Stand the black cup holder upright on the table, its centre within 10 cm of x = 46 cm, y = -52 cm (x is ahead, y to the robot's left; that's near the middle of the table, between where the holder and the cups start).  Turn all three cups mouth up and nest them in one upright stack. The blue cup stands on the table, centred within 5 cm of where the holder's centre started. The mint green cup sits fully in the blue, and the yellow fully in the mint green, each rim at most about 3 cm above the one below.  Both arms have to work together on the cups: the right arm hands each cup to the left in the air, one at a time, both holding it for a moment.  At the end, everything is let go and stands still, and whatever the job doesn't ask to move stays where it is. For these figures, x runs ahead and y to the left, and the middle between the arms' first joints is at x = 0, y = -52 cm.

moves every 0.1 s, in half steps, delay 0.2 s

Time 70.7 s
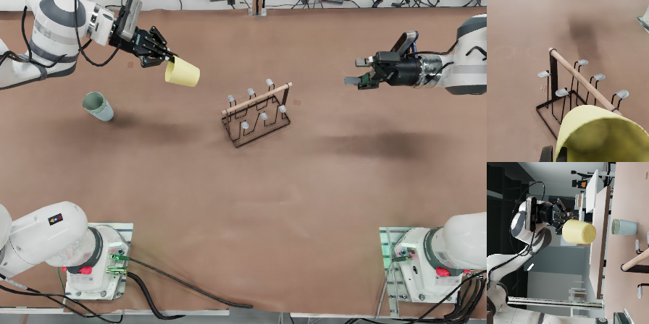C572 R568680372400500499500600507085e641596288 L447687390579561492491498400003e377596287

R497504503 L377516478490498537497
R497504503 L366518481491498540497
R497504503 L384512479489496533497
R497504503 L381512479489496533497
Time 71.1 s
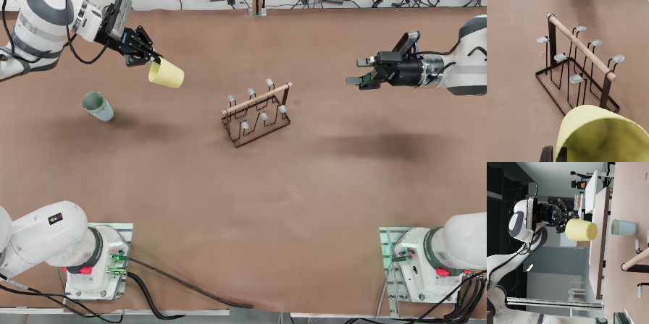C572 R568680372400500500500600507085e641595287 L435689390570571492491498400003e377595285

R497504503 L374514478489496536497
R497504503 L363516478489496542497
R497504503 L380512477489494536497
R497504503 L379510476489494536497
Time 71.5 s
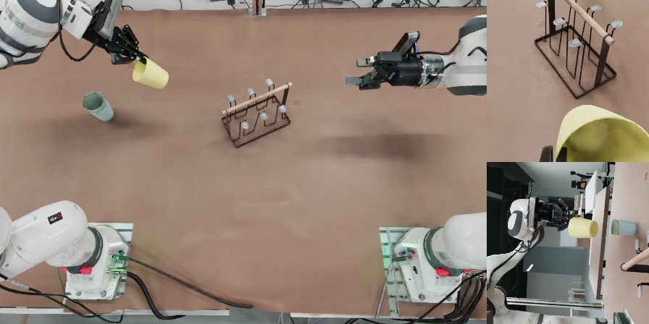C572 R568680372400500500500600507085e641595287 L425690392562578492491497400003e377595284

R497504503 L373510476489494536497
R497504503 L362512477489494539497
R497504503 L379510476490494534497
R497502503 L377510475489492536497
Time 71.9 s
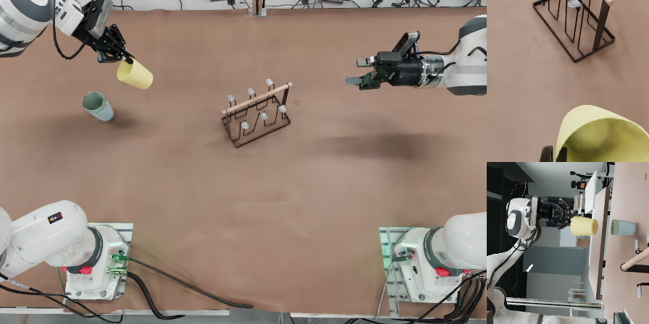C572 R568680372400500500500600507085e641595287 L411692393550586493492496400003e376595284

R496502502 L373512474489492539497
R496502502 L360512476489492542497
L379510476490492534497
L374514478490492534497
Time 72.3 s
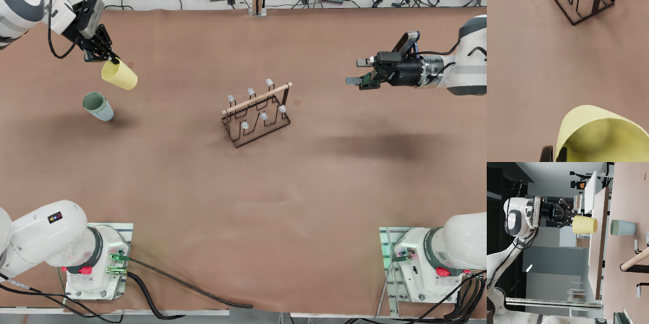C572 R568680372400500500500600507085e641595287 L399693394538592493492495400003e375595284

L372520478490492537497
L360526481491492540497
L380522483492490533497
L383538486493490534497
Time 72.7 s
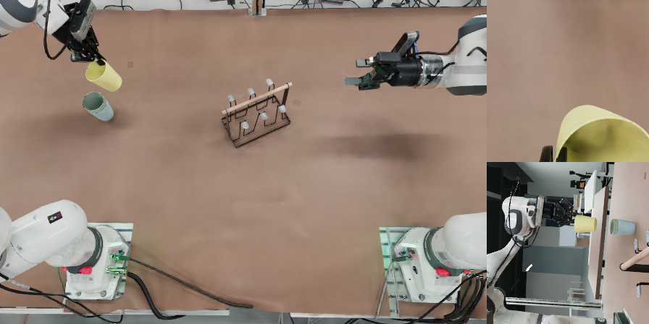C572 R568680372400500500500600507085e641595287 L387695394526596492493494400003e375595284

L385550487493490534497
L386560486492490536497
R500498503 L396560484493490531497
L416558480493492526497
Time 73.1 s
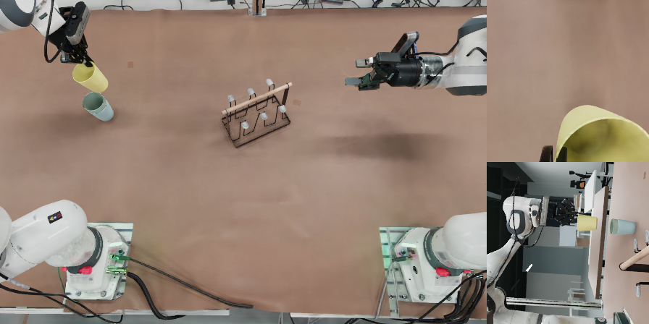C572 R568681372400500500500600507085e641596287 L377697395515599493494493400003e374595285

L431554478494492522497
L441548476495492517497
L445542474494492516497
L448534474495492514497
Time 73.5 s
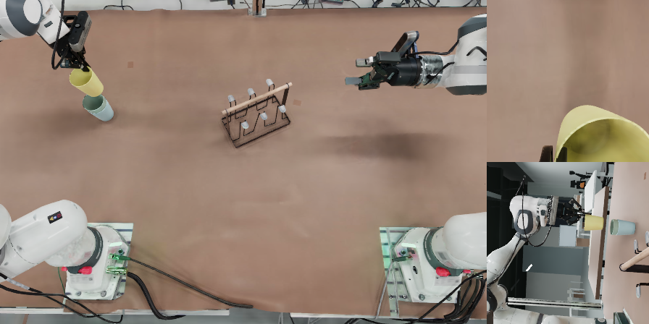C572 R568681372400500500500600507085e641596288 L370705396507599492495492400003e372596288

L448530474494492516497
L449530476495492514497
L451530474495492514497
L451530474494492513497
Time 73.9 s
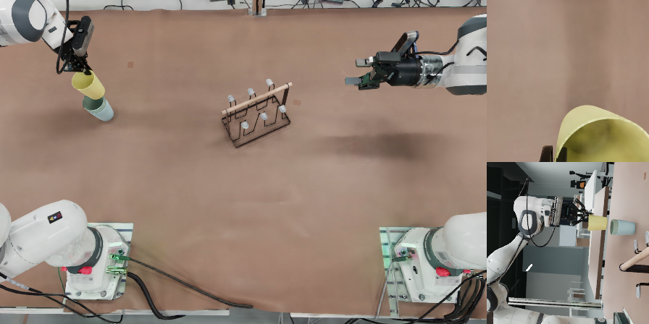C572 R568681372400500499500600507085e641596288 L369710396506600492496493400003e371597290

L451524474492492515497
L451518474492492515497
L452514475495494514497
L452510478495494514497
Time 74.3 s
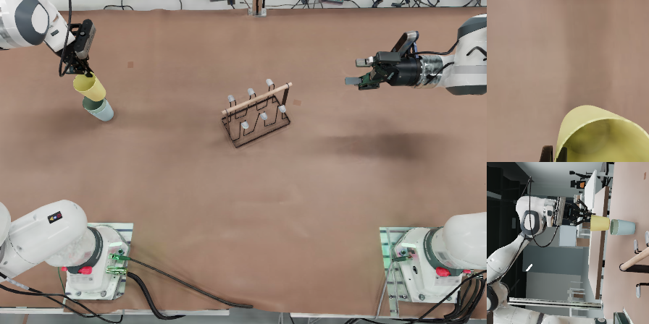C572 R568681372400500499500600507085e641596288 L369712396506600492496492400003e370597290

L451510477495494514497
L452510475495494514497
L459508476495494512497
L472504483496496507497
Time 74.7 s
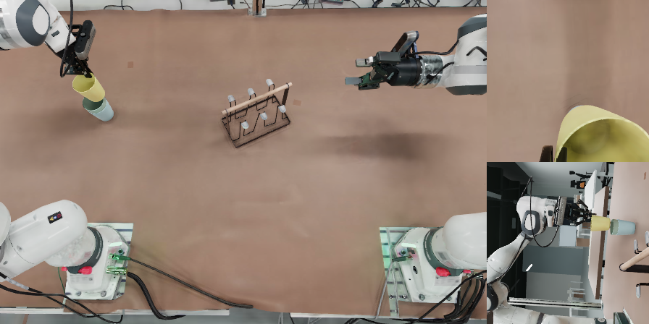C572 R568681372400500499500600507085e641596288 L368713396504600492497492400003e370597291

L484500488
L494496492
L497494494
L497494494
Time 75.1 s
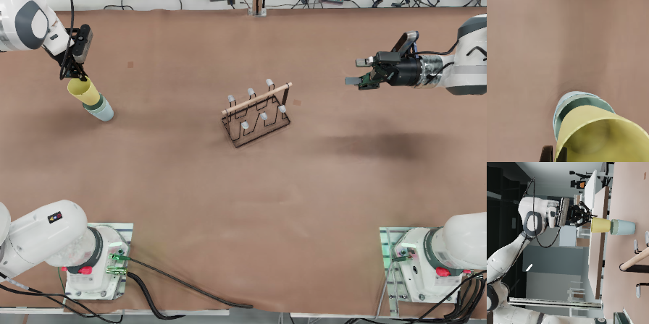C572 R568681372400500499500600507085e641596288 L363715393500600490500490400003e370597291

L498494496
L501494496
L503494497
L503494497
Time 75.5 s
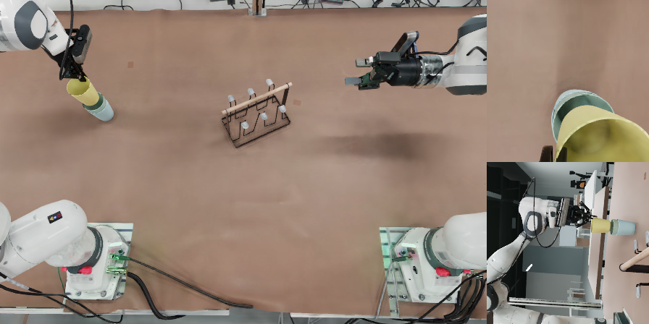C572 R568681372400500499500600507085e641596288 L362715393500599490500490401003e370597291

hold
hold
hold
hold
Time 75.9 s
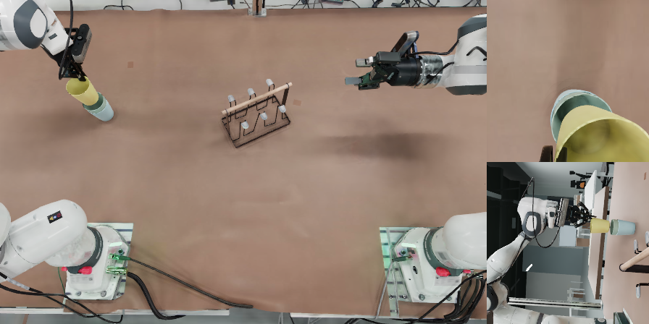C572 R568681372400500499500600507085e641596288 L363714393499599490500490401003e370597290

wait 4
L501514501
L501526501
L501538501
L499548504
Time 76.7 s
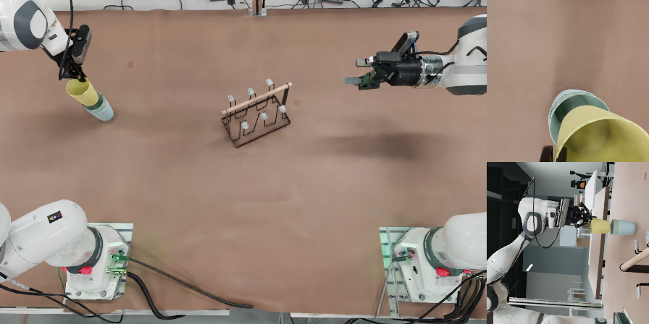C572 R568681372400500499500600507085e641596288 L363714392499599489500489401003e370597290

L499552507
L498556511
L498558514
L497560516
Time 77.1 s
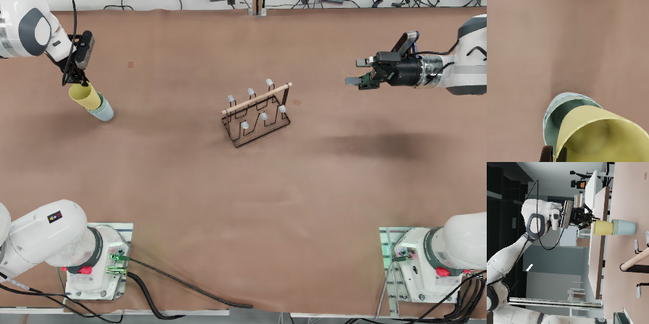C572 R568681372400500499500600507085e641596288 L363718390499599489499489401003e370597290

L497560516
L497560516
L498560514
L498560514
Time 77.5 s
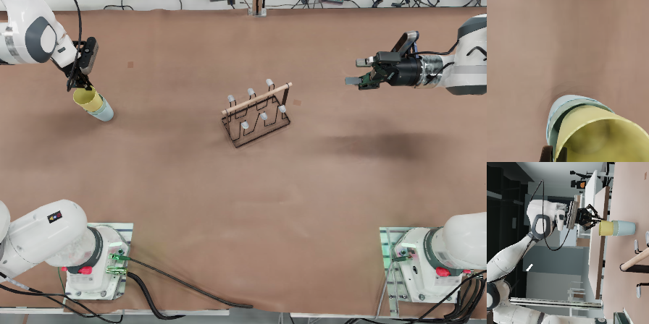C572 R568681372400500499500600507085e641596288 L363725390500599489499489401003e368599293

L499548513
L501534514
L501524511
L501520511
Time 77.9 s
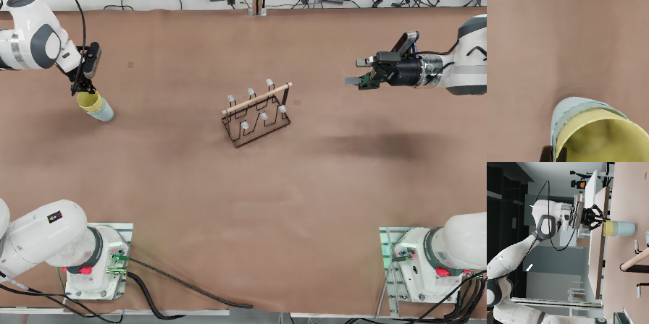C572 R568681372400500499500600507085e641596288 L363730391500599490499490401003e366600296

L501520511500498503540
L501522511500498503540
L502520510501498501540
L502514510500500500528
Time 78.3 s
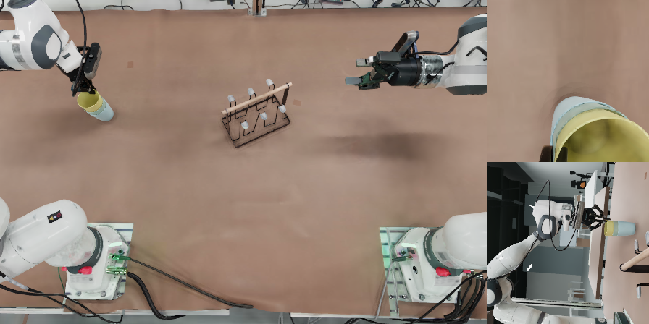C572 R568680372400500500500600507085e641596288 L362731391499599490499490401010e366601296

L500478508500500500516
L499440507
L499392504
L500354497
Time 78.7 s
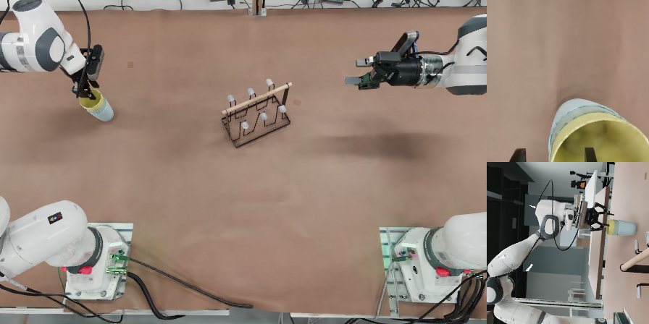C572 R568680372400500500500600507085e641596288 L363733392499600490500490400044e366601298

L507338490
L513338485
L517386481501502493500
L520432481500502492500
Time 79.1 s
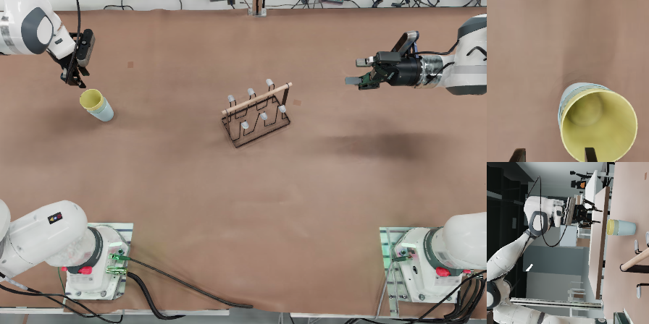C572 R568680372400500500500600507085e641596288 L360717395496599490501490400044e369599293

L520472481498504490500
L520490483497504489500
L522494485497504489500
L521494486498502490500
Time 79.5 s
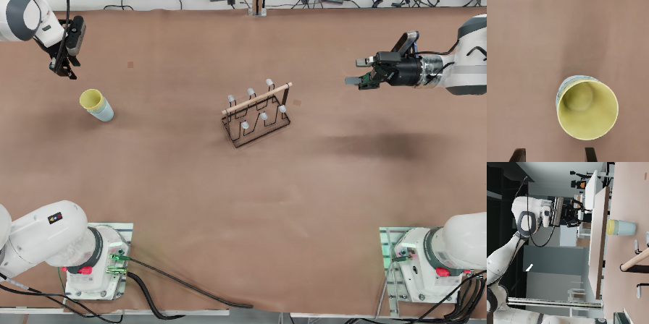C572 R568680372400500500500600507085e641596288 L360706394495599491501491400044e372596288

L516492488500502492500
L509492490
L502492491
L498492493
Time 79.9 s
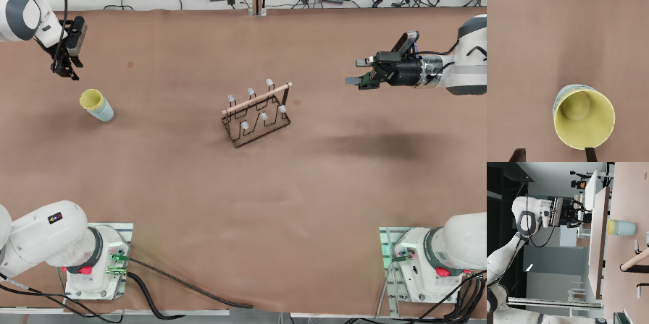C572 R568680372400500500500600507085e641596288 L363707393499600490500490400044e372596288

L497494492
L497496494
L498498496
hold
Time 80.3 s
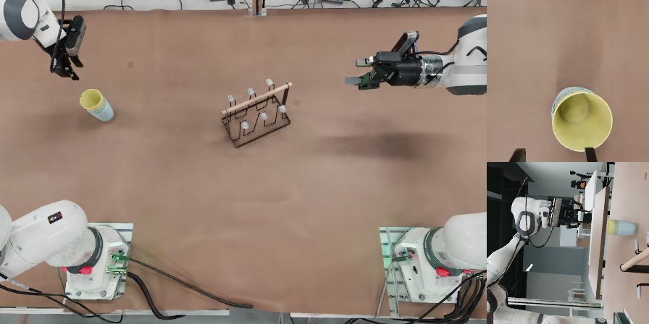C572 R568680372400500500500600507085e641596288 L363706393500600490499490400044e372596287

hold
hold
L500502503
L500502503
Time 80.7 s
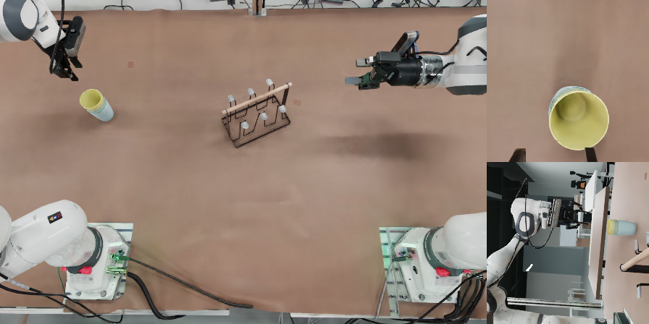C572 R568680372400500500500600507085e641596288 L363705392499600490499490400044e372595286

L500502503
L500502503
L500502503
L500502503
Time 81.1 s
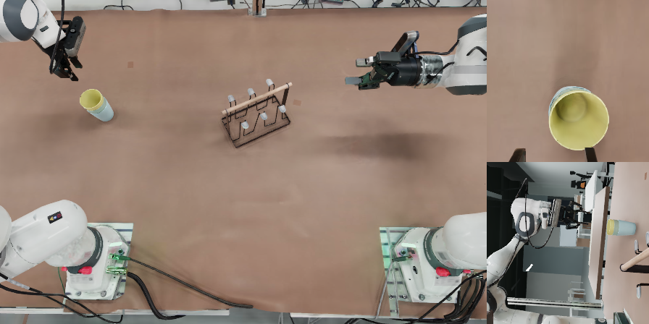C572 R568680372400500500500600507085e641596288 L363705392499600490499490400044e372595286

L500502503
L500502503
L500502503
L500502503
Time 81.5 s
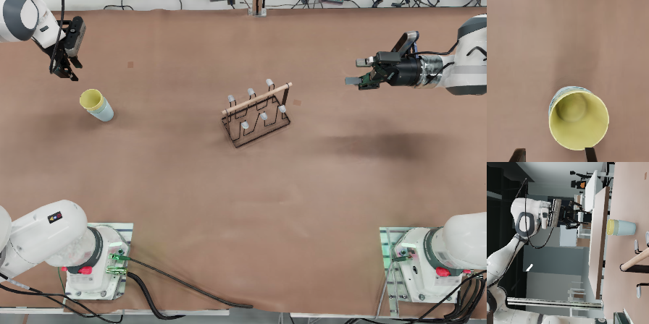C572 R568681372400500500500600507085e641596288 L363705392499600490499490400044e372595286

L500502503
hold
hold
hold
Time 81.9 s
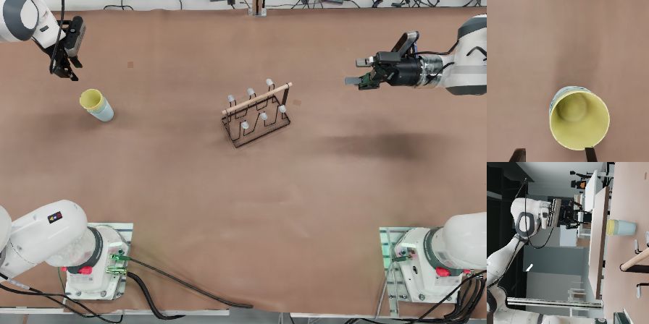C572 R568681372400500500500600507085e641596288 L363705392499600490499490400044e372595286

done
